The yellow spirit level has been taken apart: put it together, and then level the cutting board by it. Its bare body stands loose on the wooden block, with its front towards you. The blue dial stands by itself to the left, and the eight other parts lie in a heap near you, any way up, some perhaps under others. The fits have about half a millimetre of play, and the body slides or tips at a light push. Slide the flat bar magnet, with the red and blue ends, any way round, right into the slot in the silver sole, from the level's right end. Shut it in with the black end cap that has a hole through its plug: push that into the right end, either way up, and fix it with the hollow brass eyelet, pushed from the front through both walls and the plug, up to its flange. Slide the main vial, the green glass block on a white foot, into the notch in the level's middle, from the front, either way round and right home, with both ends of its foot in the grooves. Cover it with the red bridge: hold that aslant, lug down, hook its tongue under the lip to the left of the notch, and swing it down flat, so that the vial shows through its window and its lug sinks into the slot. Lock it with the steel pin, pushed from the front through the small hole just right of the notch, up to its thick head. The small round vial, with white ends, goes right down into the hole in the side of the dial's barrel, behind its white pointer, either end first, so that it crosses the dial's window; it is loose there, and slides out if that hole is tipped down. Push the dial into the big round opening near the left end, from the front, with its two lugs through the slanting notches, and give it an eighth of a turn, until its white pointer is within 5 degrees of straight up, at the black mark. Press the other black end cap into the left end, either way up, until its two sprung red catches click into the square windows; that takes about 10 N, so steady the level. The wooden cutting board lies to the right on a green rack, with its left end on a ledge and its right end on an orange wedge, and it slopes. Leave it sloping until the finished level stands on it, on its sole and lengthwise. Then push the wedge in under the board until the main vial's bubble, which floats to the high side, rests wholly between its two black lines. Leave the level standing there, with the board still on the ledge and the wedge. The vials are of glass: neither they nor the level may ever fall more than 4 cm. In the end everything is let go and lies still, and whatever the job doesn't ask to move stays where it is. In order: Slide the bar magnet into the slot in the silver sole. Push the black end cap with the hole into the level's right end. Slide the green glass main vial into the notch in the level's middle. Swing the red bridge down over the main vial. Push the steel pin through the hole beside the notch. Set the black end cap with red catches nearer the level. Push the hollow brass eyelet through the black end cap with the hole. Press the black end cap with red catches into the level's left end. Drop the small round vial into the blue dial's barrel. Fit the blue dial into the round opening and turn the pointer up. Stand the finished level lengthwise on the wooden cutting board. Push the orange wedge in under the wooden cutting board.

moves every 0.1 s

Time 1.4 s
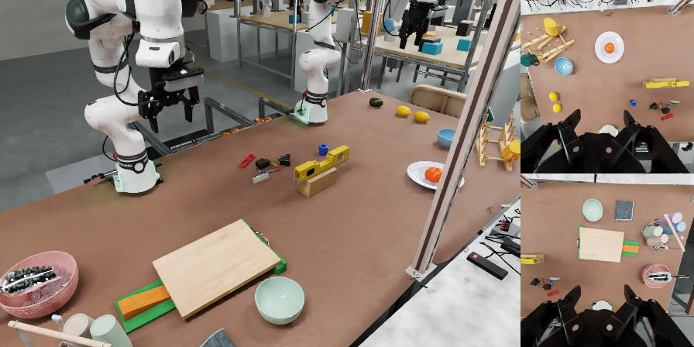C533 R448594444493600507425499434089e385543534 L655589611496600505417499444090e588541701

R502504507 L500500500500500500474
R504507515 L500500500500500500474
R508513527 L500500500500500500475
R511517538 L500500500500500500492
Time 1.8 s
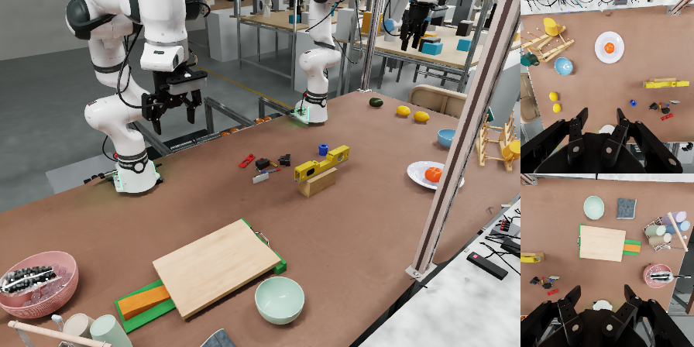C533 R450597447492599508426499433089e385543535 L655589611496600505417499444064e588541701

R512518544498502498500
R510518549498502498500
R508518551497502497500
R507518552498502497500
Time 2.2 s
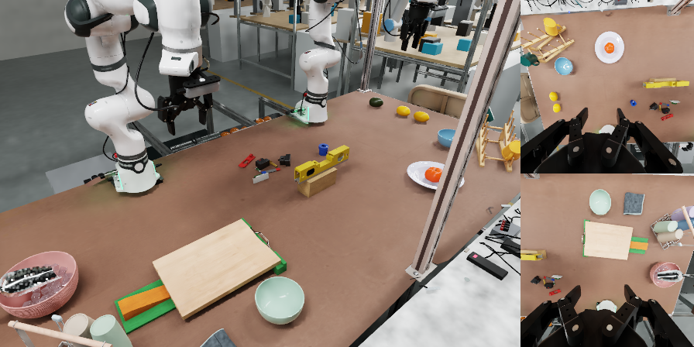C533 R455602457491599507426499433089e382542540 L655589611496600505417499444064e588541701

R504514541498502497500
R504515541498503497500 L497503498499502500500
R506516542498503497500 L495506497498503500500
R509519546499503497500 L493509495498505500500
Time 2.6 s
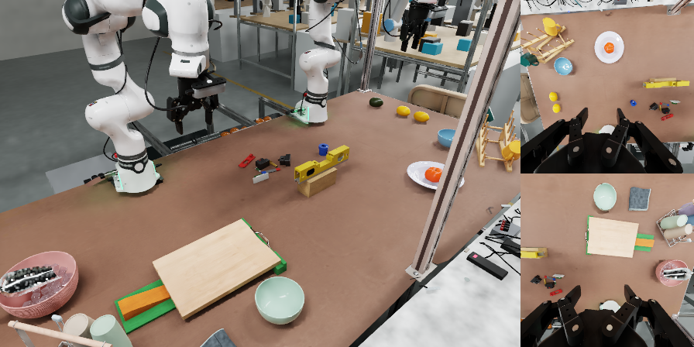C533 R457608469492599506426498433089e377541546 L654590610496600505417499445064e588541701

R508515539499502497500 L493508495497505500500
R508515540499502497500 L487512493496508501500
R508515542499503497500 L482516491494511501500
R509517546499503496500 L476520489492513501500
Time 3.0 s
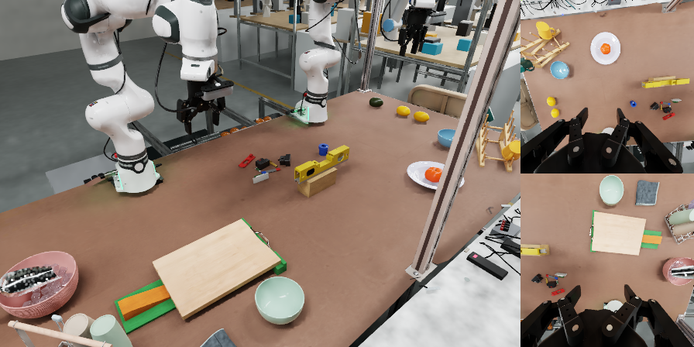C533 R461613479492600506426498433089e374541550 L653595607496600503414498450064e587541701

R507513539499503497500 L478516493493511501500
R507513540499503497500 L475518494492512501500
R507514541499503496500 L473519493491514501500
R509516545499503496500 L471523491490516501500
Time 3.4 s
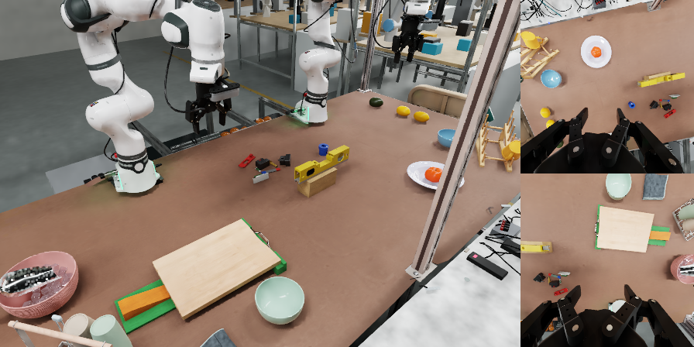C533 R464618489492600505426498433089e372541554 L647601603495600497408494460064e585541704

R506513538499503497500 L475518494492513501500
R506513539499503497500 L474520494492513501500
R507514541499503496500 L473520492492514501500
R509516545499503496500 L471523489490515501500
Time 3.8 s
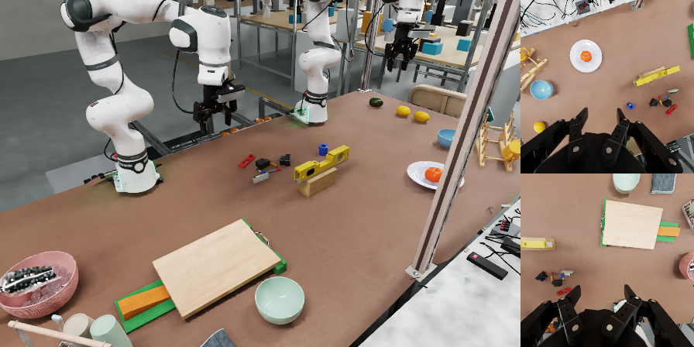C533 R468623500493600505425498434089e370541556 L641609600493599492404491472064e582541707

R506513537499502497500 L475518493492513501500
R506513538499502497500 L475519493492513501500
R507514539499503497500 L474519492491514501500
R509516543499503496500 L472521489490515502500
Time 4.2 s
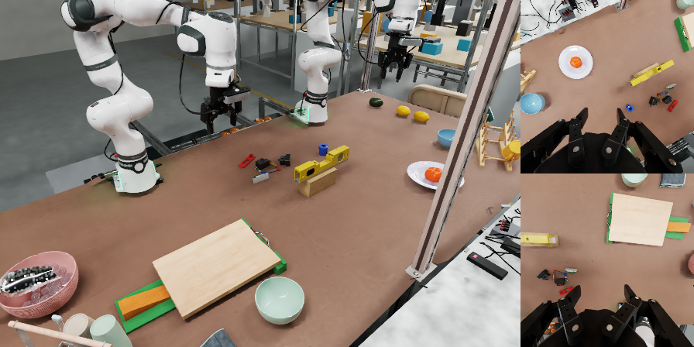C533 R471629510493600504425498434089e369541558 L635616596491599487402489485064e581540708

R506512536499503497500 L476516493492512501500
R505512537499503497500 L475517493492513501500
R506513538499503496500 L474518491491514501500
R508515543499503496500 L471521489490516501500
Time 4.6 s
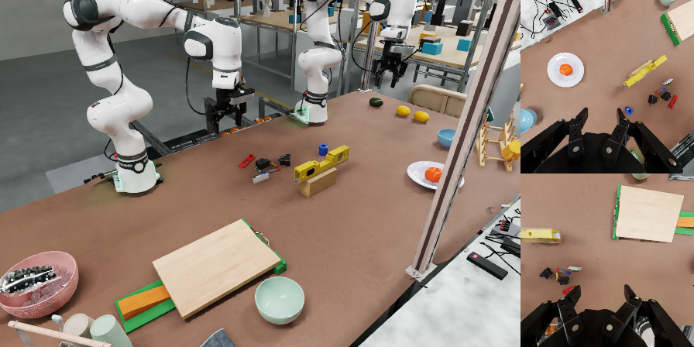C533 R474634521494600504425498434089e368542559 L629623592488598483401487498064e581540709

R505512535499503497500 L476516493492512501500
R505512536499503497500 L476517493492512501500
R507512537500503497500 L475517491491513501500
R509515542500503497500 L473520488490515502500
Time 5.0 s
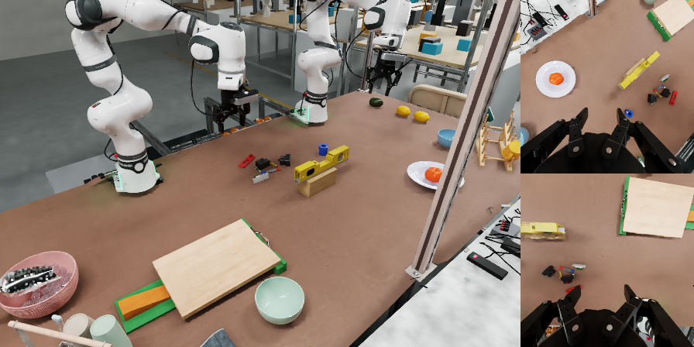C533 R477639531494600503425498434089e368542561 L623630589485596478401487511064e581540709

R507512534500503497500 L478516491491513501500
R508514535500503497500 L478518490492513501500
R510516537500503497500 L478519488491514501500
R512519542500503498500 L475523485491515502500
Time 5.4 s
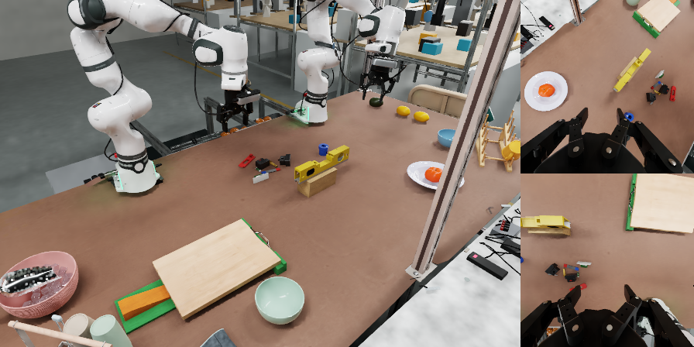C533 R480643541496600502424498435089e368542562 L616636586481595474404487524064e581540709

R510516535500503498500 L480520487492512502500
R512517536501503499500 L481522485493512502500
R513518537501503499500 L481524483492513502500
R515520542502503499500 L478526481491515502500
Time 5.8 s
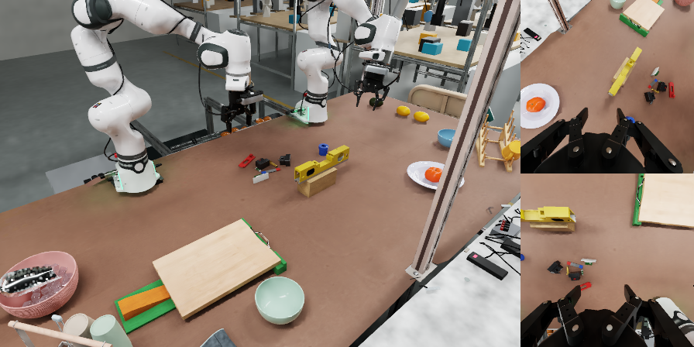C533 R482648551497600500424498435089e371542562 L610643583476592471408487537064e582541706

R513517535502503499500 L483522485493512501500
R513517537502503499500 L483523485493512501500
R514517538501503498500 L482523483492513501500
R516518543501503498500 L479526482491515502500
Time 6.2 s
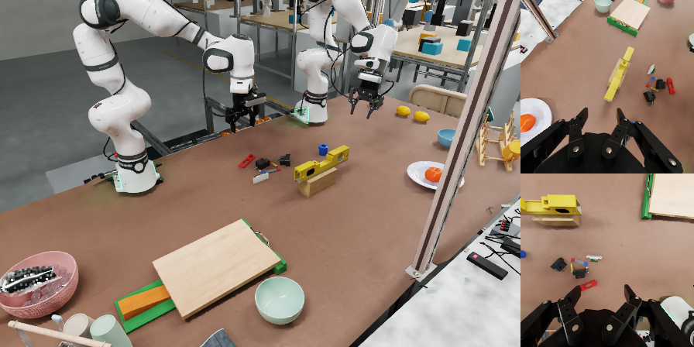C533 R485653562498600500423498436089e375542561 L604650579471590468413489549064e584541702

R514514536 L483522485493511501500
R514515537 L483523485493512501500
R516515537 L482524483492512501500
R518517541 L479526481491514501500
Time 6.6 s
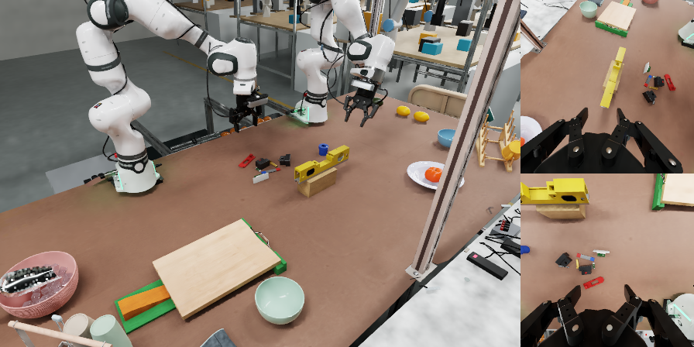C533 R488658573498600502423500436089e380542560 L598657575465588467420491560064e585542696

R516514533 L484522484493511500500
R517516534 L484523483493511500500
R518517535 L483523481492512501500
R520519540499502499500 L480524478491514501500
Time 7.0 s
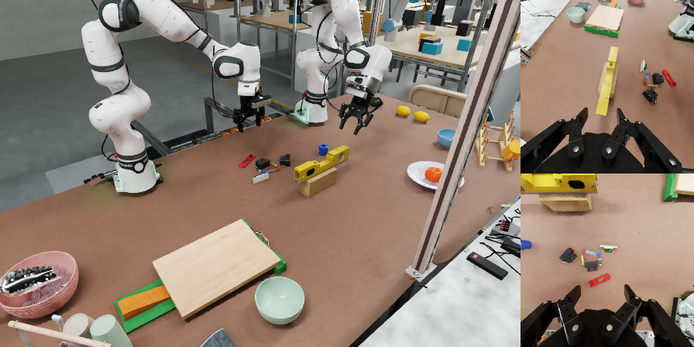C533 R491663582498600501423499437089e388542558 L592664573460585466428494569064e586543690

R517515534 L484520479493511500500
R516514533 L486519479494509500500
R515512530 L488517479495507500500
R515511528 L489515481495506500500
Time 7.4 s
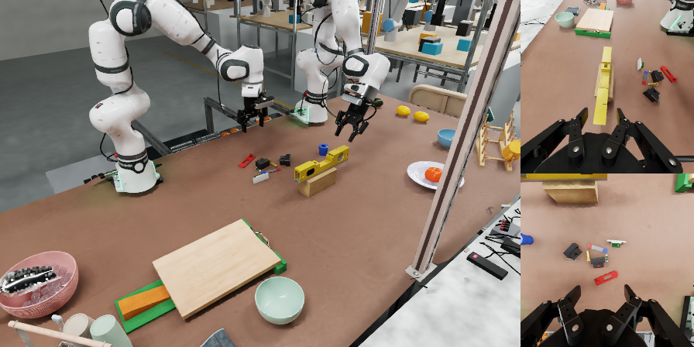C533 R494668590498600501422499437089e395544555 L588670570457584467434496575064e587545684

R514510526 L490513482495505500500
R512509523 L491511484496504500500
R511506518 L493508486496503500500
R510505515 L495506487496502500500
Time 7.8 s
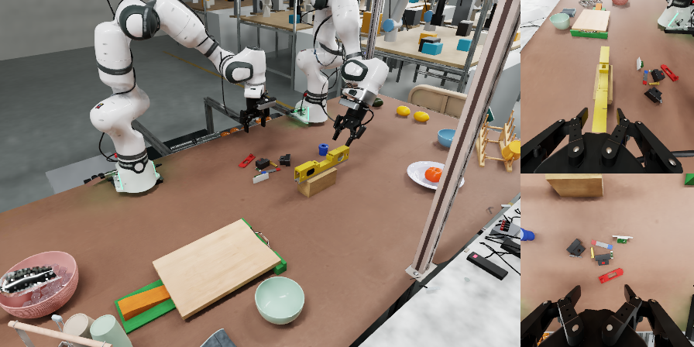C533 R496671597498600501422499437089e402546554 L585674568455583467437497578064e588546680

R509503513 L496505488497501500500
R509503512 L497505489497501499500
R508503512499501498500 L496505489497501499500
R508503513 L496505488497501499500
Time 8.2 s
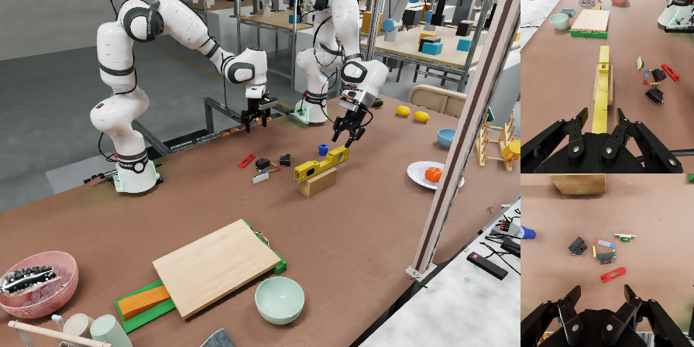C533 R497672600498600501422499437089e404547553 L585675567455583467438498578064e588547678

R508503512 L496504489
R507502509 L497503489
R507501506 L498502490
R506500504 L499501491
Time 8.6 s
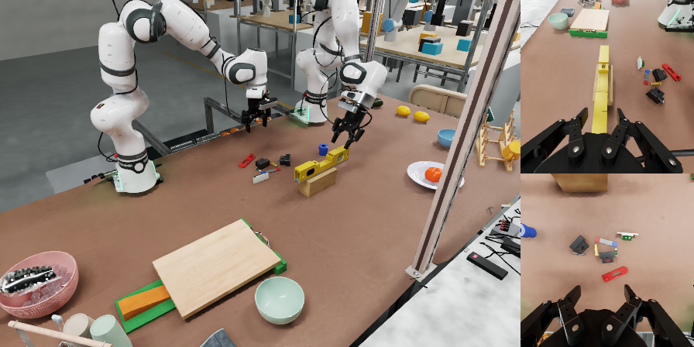C533 R498673601498600501423499437089e406547553 L584676567455583467438498578064e588547677

R506499503 L499500491
R506499503 L499500491
R504499503 L499500493
R503500502 L500501495
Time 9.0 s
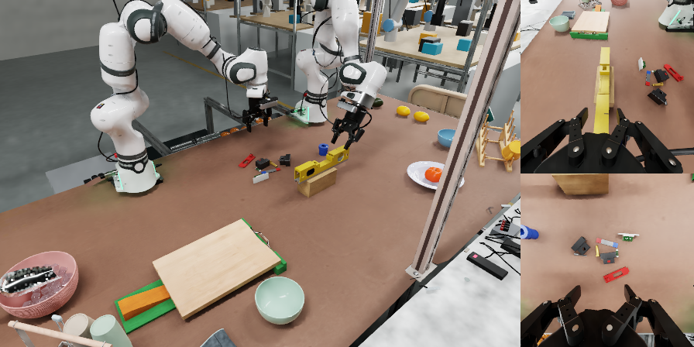C533 R499673602499600500422500438089e406548553 L583676565455582465438500579064e588548677

L500501497
hold
hold
L501499501
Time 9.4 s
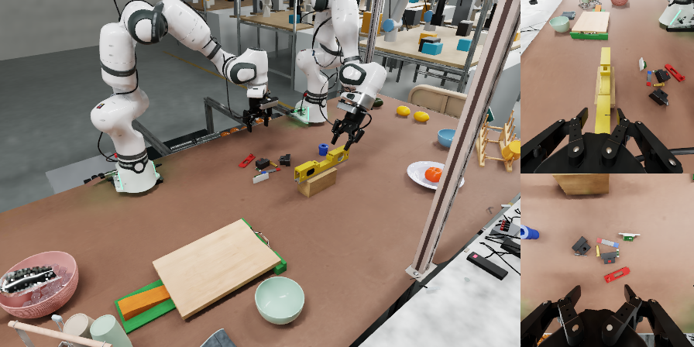C533 R499673602499600500422500438089e407548553 L583676564455582465438500579064e588548676

L501499501
hold
hold
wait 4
R500501498500498500460
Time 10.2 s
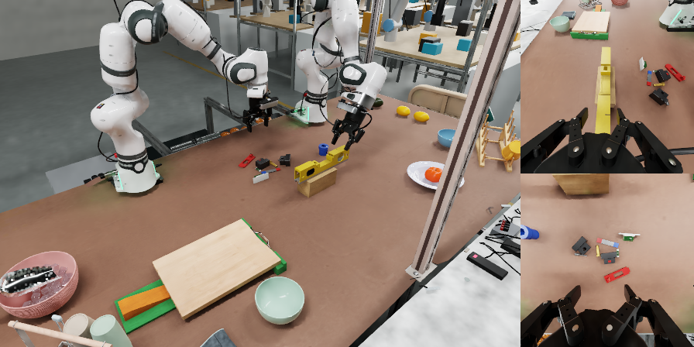C533 R499673602499600500422500438089e407548553 L584676564455582465438500579064e588548676

R501503496500495500460
R503508492500488500460
R505512488500482500463
R506517484500477500479
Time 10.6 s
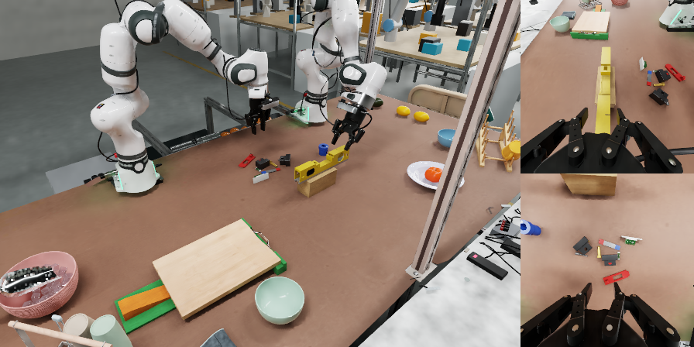C533 R500674601500600499429500430042e408548552 L584676564455582465438500579064e588548676

R507520481501474500486
R507521480501473500500
R506522479501473500500
R506521479500472500500
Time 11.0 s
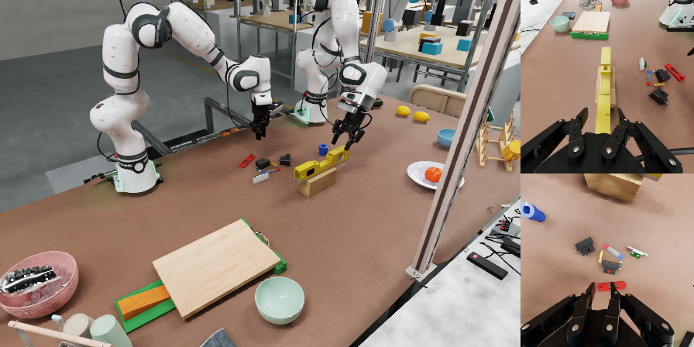C533 R503679596501600500449500414035e412550549 L584676564455582465438500579064e588548676

R505521479500472500500
R505520480500472500500
R505520480501472500500
R505520479501472500500 L498501500
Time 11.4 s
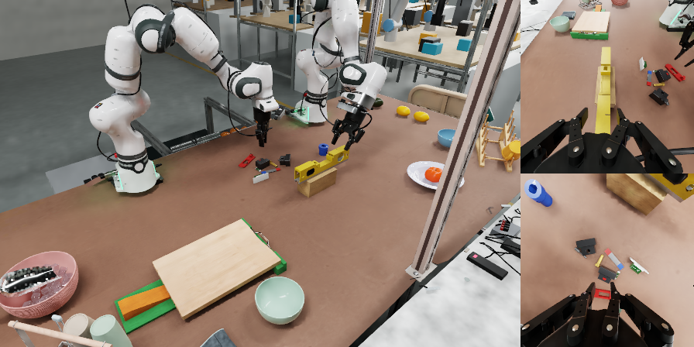C533 R505685590501600500474500403035e416552546 L584676564455582465438500579064e588548676

R505521479501472500500 L497504499
R505521479500472500500 L493509497
R505521480500472500500 L490515495
R505520482500473500500 L489520493
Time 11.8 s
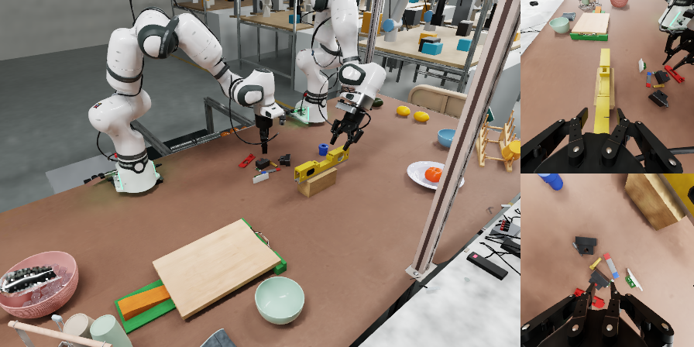C533 R507690585502600500501499400035e419555542 L582677564454582465438500579064e588548675

R505518483501475500500 L490524491
R505514486501480500500 L493524490
R505512488501483500500 L495522489
R505509489501485500500 L496519488
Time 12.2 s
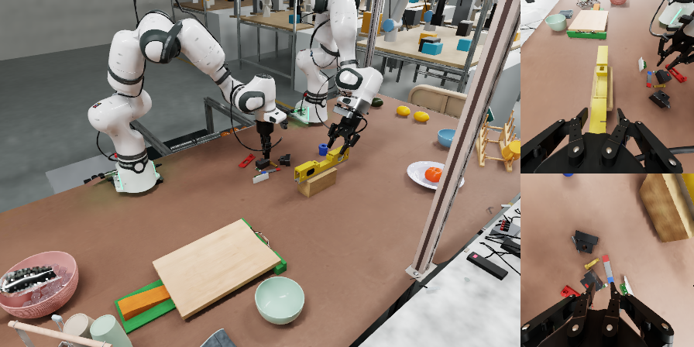C533 R508694581502600500520500402035e422557539 L579681564454582465439499579064e587550672

R504508491501486500500 L497517488
R504508490500487500500 L496516488
R503507492500490500500 L497514489
R503507493500490500500 L497514490
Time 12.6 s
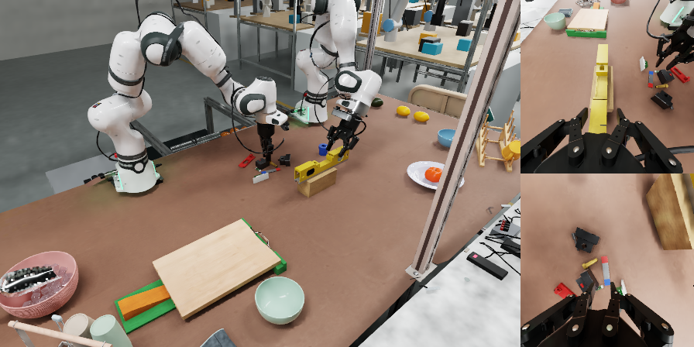C533 R509696579502600500529499404035e423558538 L578683563454582465439499579064e587551670

R503508492501490500500 L497514490
R502506493501492500500 L498512491
R501505494501494500500 L499511491
R501503495501496501500 L500509492
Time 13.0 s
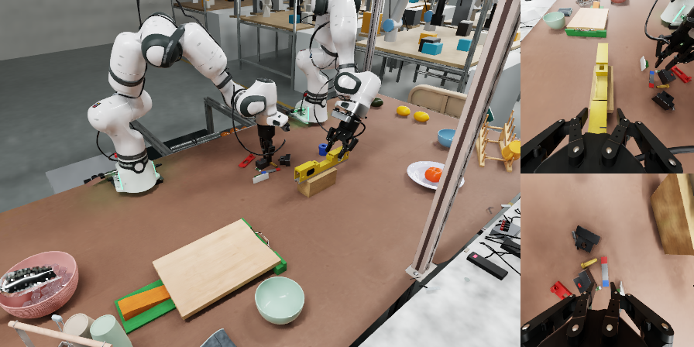C533 R509697578503600501535500406035e424559537 L578684562454582465439499579064e587552669

R500502496500497501500 L500509492
R500502496 L500508493
R500502496 L500508493
R500502496 L499508494
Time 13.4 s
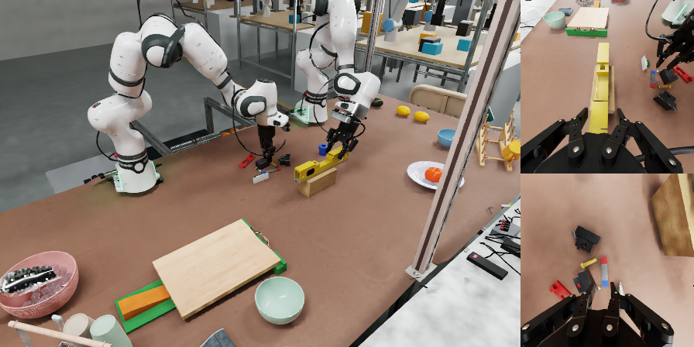C533 R510697578503600501537500407035e424559537 L577685561455582465438500579064e588552668

R500502497 L500506495
R499501498 L501503497
L502500499
L502498500
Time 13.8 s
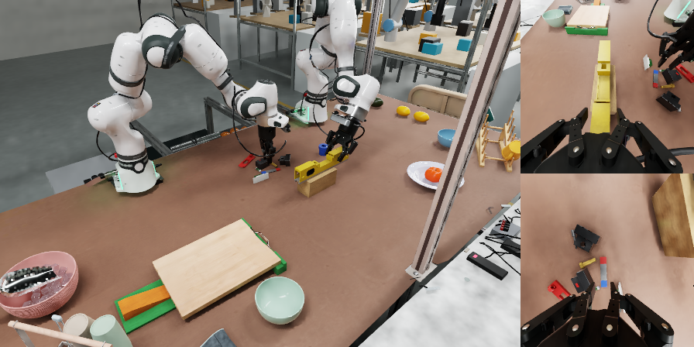C533 R510698577502600501538500407035e424559536 L577687560455582465438500579064e588553666

L501497501
L500498502
L499498502
L499498502
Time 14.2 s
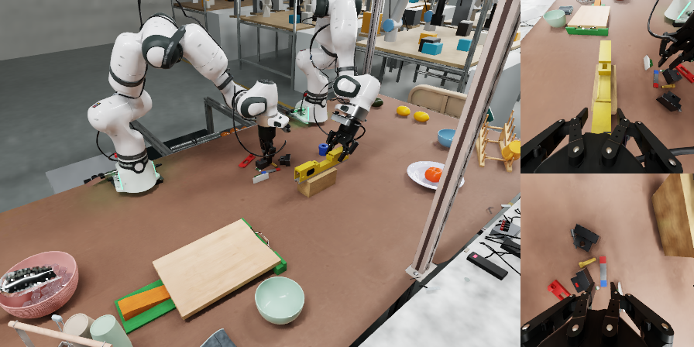C533 R510698577502600501538500407035e424559536 L578687560455582465438500579064e588553666

L499498502
L499498502
L500498502
L500498502
R501503502 L500498502500500500460
R502506503 L500498502500500500460
R505515504 L500498502500500500460
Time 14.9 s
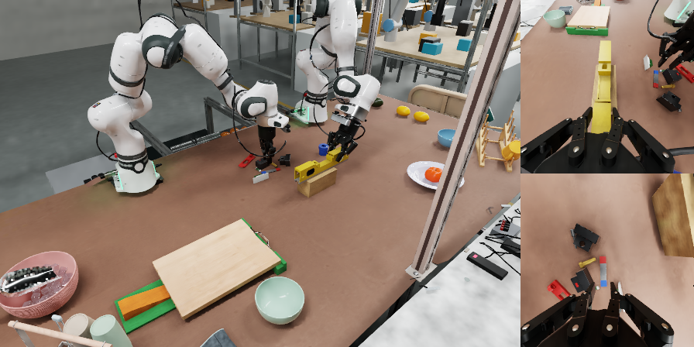C533 R510698577502600501538500407035e425560536 L578687560455582465438500579040e588553666

R509523506501500500500 L500498502500500500460
R509522505 L500498502500500500467
R510524505 L500498502500500500467
R510524505 L500498502500500500467
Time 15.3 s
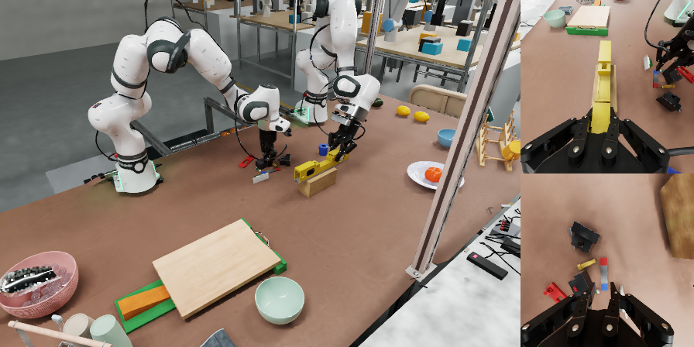C533 R510703578500600502538502408035e428563536 L577687560455582465438500579034e588553666

R510522504 L500498502
R509520504 L500498502
R508517504500501497500 L500498502
R507515503500501497500 L500498502
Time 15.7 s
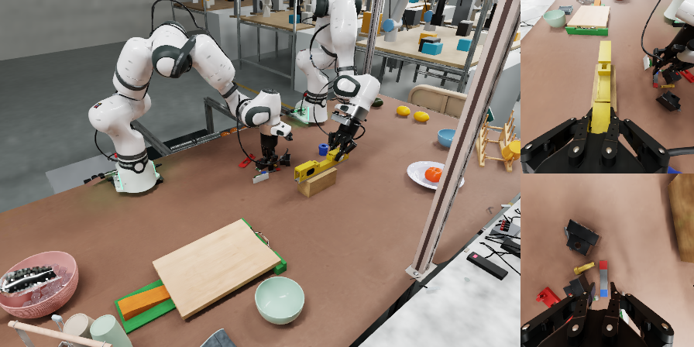C533 R511708578500600502539502408035e431566535 L578687560455582465438500579034e588553666

R506513503499501497500
R505512502499502497500
R505513502499502497500
R505511502499502497500
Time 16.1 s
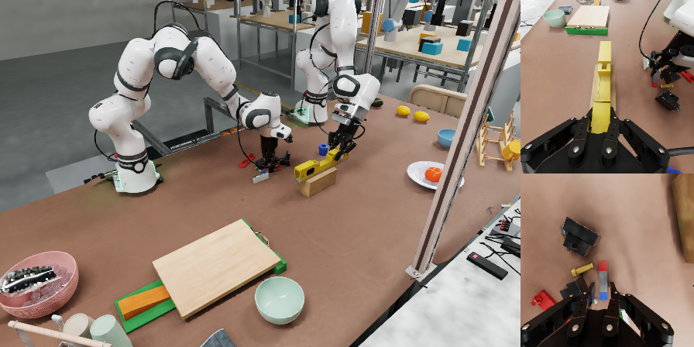C533 R512710578500600502539502408035e433567536 L578687561455582465438500579034e588553667

R505510502 L500499498
R505508503 L500499498
R505506503 L500499498
R505505502 L500499498
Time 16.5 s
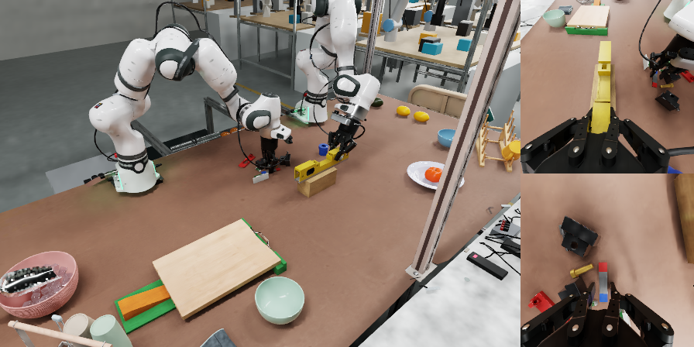C533 R512711579500600502539501408035e433568536 L578687561455582465438500579034e588553667

R505504502 L500499498
R505504501 L500499498
R503504502 L500499498
R502503502 L500499498
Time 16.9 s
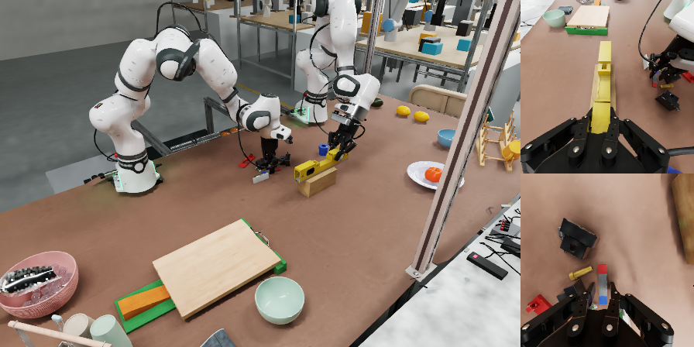C533 R513712579502600501538500408035e434568536 L578687561455582465438500579034e588553667

R501502501
hold
hold
hold
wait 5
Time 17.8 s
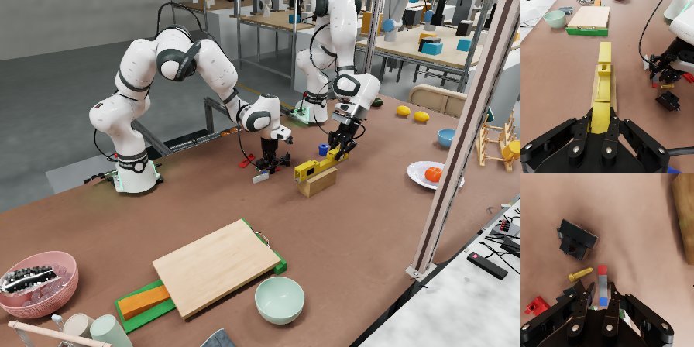C533 R513713579502600501538500407035e434569536 L578686560455582465438500579034e588553667

R500500500501500501465
R500500500501500501465
R499500500501500501465
R497498499500500501482
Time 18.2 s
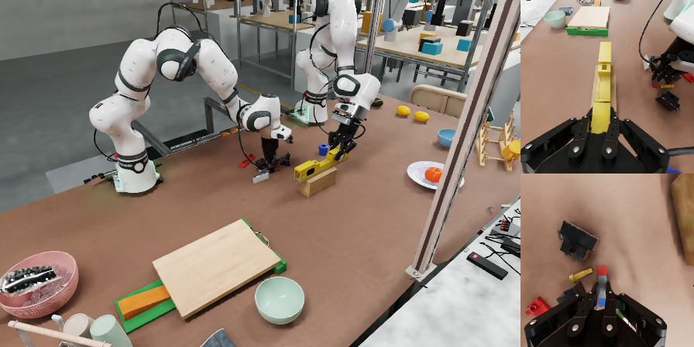C533 R513712579503600501538500407018e434569536 L578686560455582465438500579034e588553667

R497498499500500501482
R497498499500500501482
R497498499
R497498499
R497498499
R497498499
R497496499
R497494499
R497487500
R498479500
R498469500
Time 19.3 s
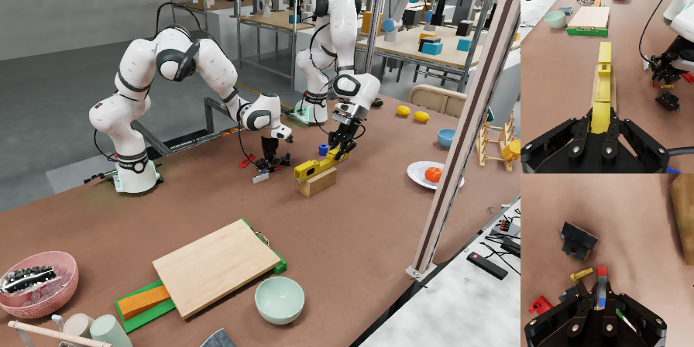C533 R513711580502600502537501407018e433568536 L578686560455582465438500579034e588553667

R498461499
R497462498
R496467497
R494478497
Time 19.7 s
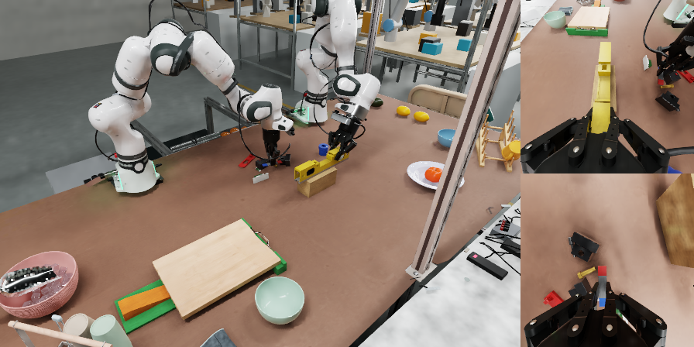C533 R515702580503600501537500407018e430564536 L578686560455582465438500579034e588553667

R492487497
R491493498
R492494498
R493494499
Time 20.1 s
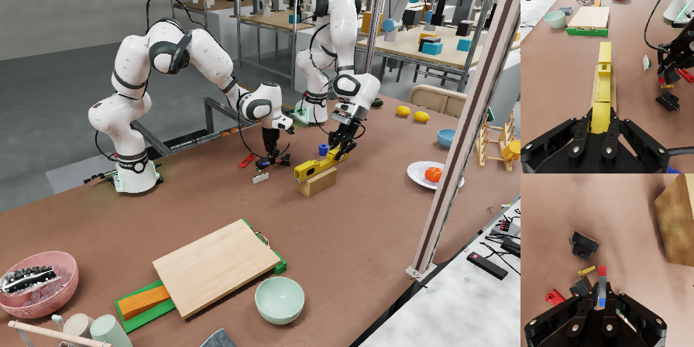C533 R514701579502600501537500407018e428563536 L578686560455582465438500579034e588553667

R494493499
R495493499
R496494499
R497496499
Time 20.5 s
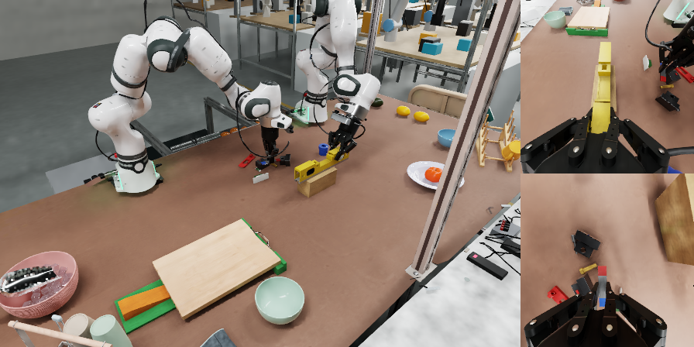C533 R513699579502600501538500407018e427562537 L578686560455582465438500579034e588553667

R499499499
hold
R501502500
R502502501
R502502501
R502502501
R502502501
R502502501
R502502501
R502502501
R503501494501498500490
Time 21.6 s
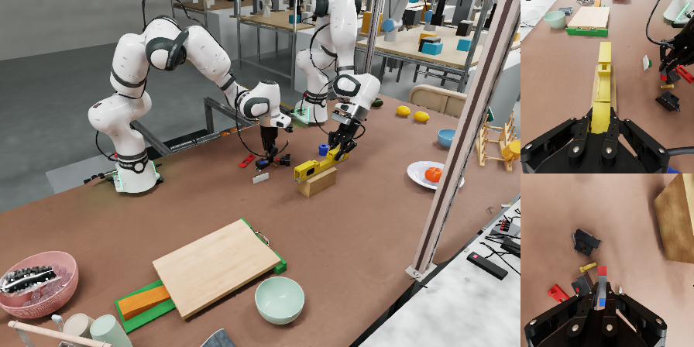C533 R512699579502600501538500407018e426561537 L577686560455582465438500579034e588553667

R505500487500496500490
R508497473500493501490
R510495463500490501490
R509494464499491502490
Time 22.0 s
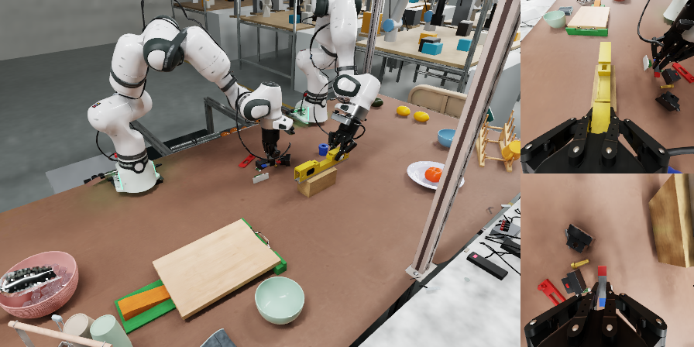C533 R514699571502600501545500411018e426561534 L578686560455582465438500579034e588553667

R510493462499490502490
R509492463499489502490
R510492464499489502490
R510491461499489502490
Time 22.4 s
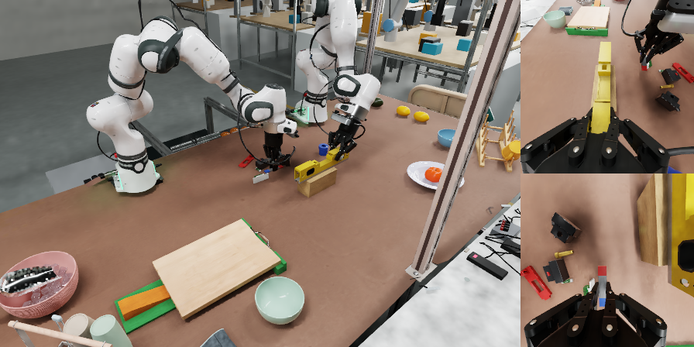C533 R516697558500600499555499416018e424561530 L578686560455582465438500579034e588553667

R511491460499488502490
R511492461499488502490
R511492461500488502490
R512493460500488502490
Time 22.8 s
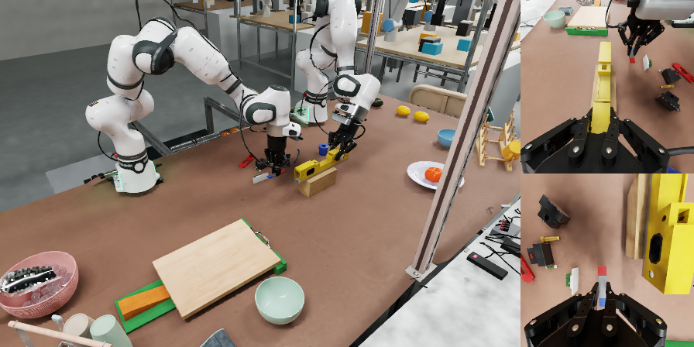C533 R518694544499600498565499424018e422561526 L578686560455582465438500579034e588553667

R512494462500489502490
R513495461500489502490
R513496462500489502490
R513497464500489502490
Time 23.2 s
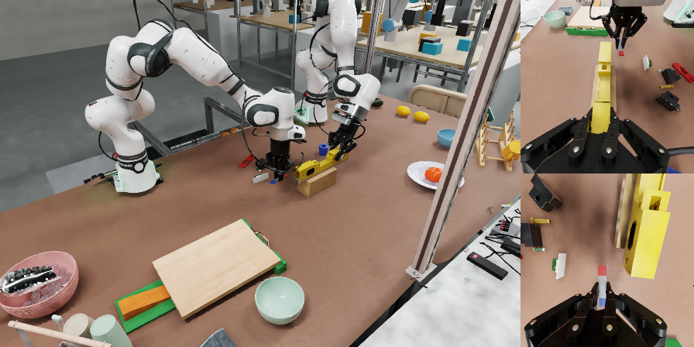C533 R520692531498600497574499432018e421562522 L578686560455582465438500579034e588553667

R511498473500492502490
R512500477499493502490
R512501481499493502490
R512501482499494501490
